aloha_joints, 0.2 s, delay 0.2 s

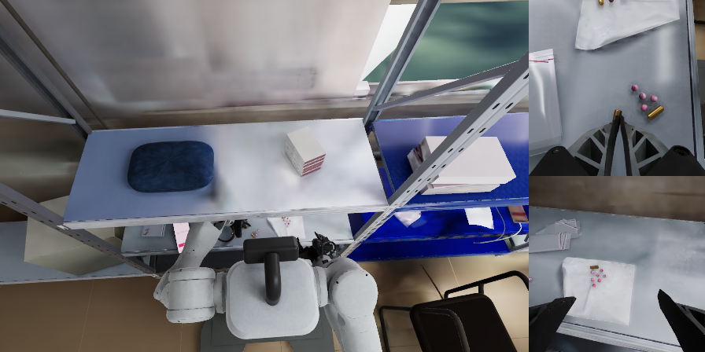R joints -152 -79 93 -131 4 14 6, 249 -184 134, 80 16 -58, 19 -98 -1, 82. L joints 84 -65 -63 -90 29 23 -69, 345 70 34, 5 -48 -87, -99 -12 0, 6. Camera -80 22 1329, 47 -3 -88, -6 -100 0
[1.461, -1.133, -1.097, -1.564, 0.505, 0.408, -1.198, 0.08, -2.648, -1.377, 1.615, -2.281, 0.063, 0.245, 0.099, 1.00]

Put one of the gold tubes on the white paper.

[1.350, -1.366, -0.941, -1.459, 0.611, 0.543, -1.140, 0.00, -2.648, -1.377, 1.615, -2.281, 0.063, 0.245, 0.099, 1.00]
